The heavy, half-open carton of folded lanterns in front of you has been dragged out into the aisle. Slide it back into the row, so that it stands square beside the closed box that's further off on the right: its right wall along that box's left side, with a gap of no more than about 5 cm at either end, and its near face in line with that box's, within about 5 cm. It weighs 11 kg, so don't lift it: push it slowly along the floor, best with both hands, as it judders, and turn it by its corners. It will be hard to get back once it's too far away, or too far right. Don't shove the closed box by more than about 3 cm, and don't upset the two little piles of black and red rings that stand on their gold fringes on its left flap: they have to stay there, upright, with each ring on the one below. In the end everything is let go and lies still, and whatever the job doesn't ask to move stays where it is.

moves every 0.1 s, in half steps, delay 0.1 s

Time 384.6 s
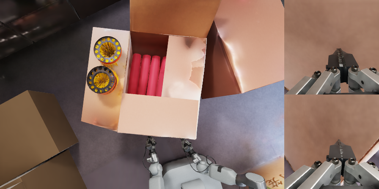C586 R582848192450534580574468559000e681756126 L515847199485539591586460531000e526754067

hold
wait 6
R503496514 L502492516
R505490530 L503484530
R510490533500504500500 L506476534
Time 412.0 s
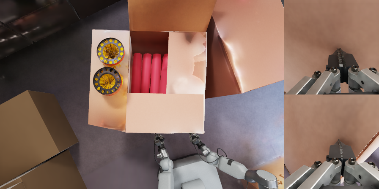C586 R597847207446534577570468564000e693750132 L529844208477539589583460539000e537758071

R555468592512518497500 L538438555516508498500
R558466595512518497500 L540434556516508498500
R561464601512520499500 L541432558516508498500
R563464602512518499500 L543432560516508498500
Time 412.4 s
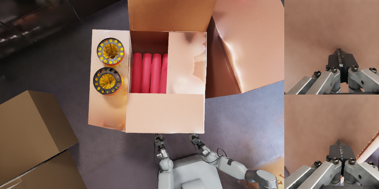C586 R597847207446534577570467564000e693750132 L529844208477539589583460539000e537758071

R566464604512518497500 L545432561516508498500
R565464602510518498500e511492510 L545432559516506498500
R566464604510518500500e511492510 L545432559516506498500
R568464605512518499500 L547432561518508498500e499502523
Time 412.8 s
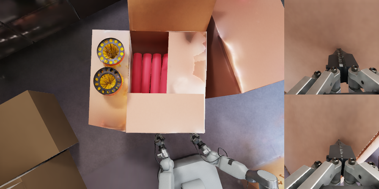C586 R598847208445534576569467564000e693750132 L531844208476539589583460540000e537758072

R568464605512518499500 L549432560518508498500e498502525
R500500500500500500500 L500500500500500500500
R500500500500500500500
R499498506 L495494503
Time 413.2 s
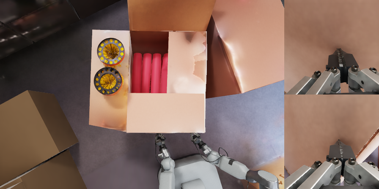C586 R599846208445534577570467564000e694750132 L531844208475539589582459541000e537758072

R499498504 L495494503
R501498504 L497494503
R501498504 L497494503
R501498504 L497494503
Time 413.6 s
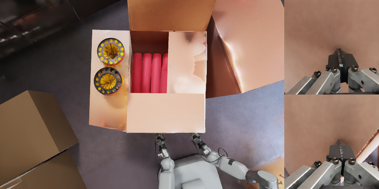C586 R599846208446534577570467564000e693750131 L531844208476539589582459540000e536758072

R501498504 L497494503
R501498504 L497496503
R501498504 L497496503
R501498504 L497496503
R500502498 L497502497
R498504492 L496508491
R497506488 L497512486
R496508484 L498518484
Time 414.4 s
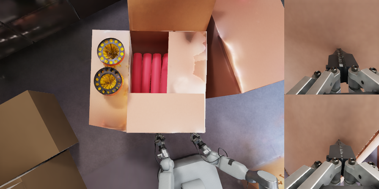C586 R599846208446533577570467563000e693750131 L530843208476537590582459539000e536758072

R498510484 L504522481
R498510484 L503522479
R498510484 L506522480
R499508486 L506520484
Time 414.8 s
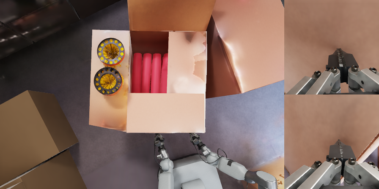C586 R598847206446533577570467563000e692751130 L529845206476537590582459539000e536758072

R500506490 L507516488
R500504492 L508512490
R500504492 L506512492
R500504492 L506512492
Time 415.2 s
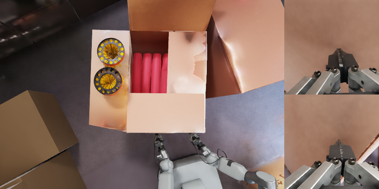C586 R598848205446533577570467563000e692751130 L529846205476537590582459539000e537758071

R499502496 L506510492
L507508494
L505506497
L503504497
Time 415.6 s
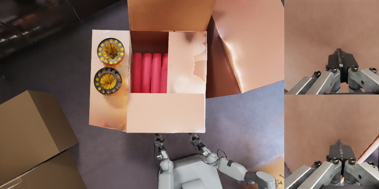C586 R598848205446534577570467563000e692751130 L530847205476538589582459540000e537758071

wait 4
R501500498
R501500494 L499500496
R489504488500504500500 L471492492498510500500
R476506485500508500500 L444484489496522501500
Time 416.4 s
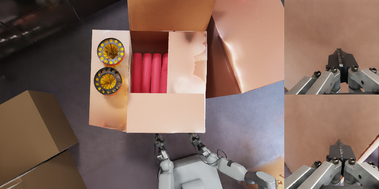C586 R598848204447533578571467562000e691752129 L530847204480539590583459537000e534757070

R474506488 L438480492497516505500
R481506496500506502500 L444478499497516503500
R484508504502510500500 L452478505496524499500
R480506501500508500500 L441480504499516502500
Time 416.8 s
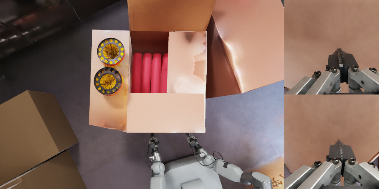C586 R593850203451533581574467558000e686754127 L519845202494543590588461525000e522752067

R482506500500508500500 L440476508499516502500
R485508506500510500500 L446480505496524501500
R482508500500506502500 L435480503497514505500
R484508502500508500500 L437482505497514503500
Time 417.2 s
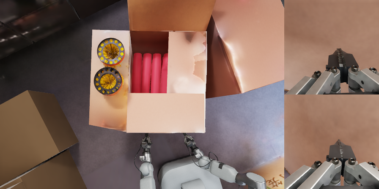C586 R587850202454532583577468555000e679757126 L506841202503545589591463516000e512746068

R484510504501510498500 L446480505496524499500
R482506500500506502500 L435480505499516504500
R482506500500506502500 L437482505497516505500
R487510505500510500500 L445484501494524501500
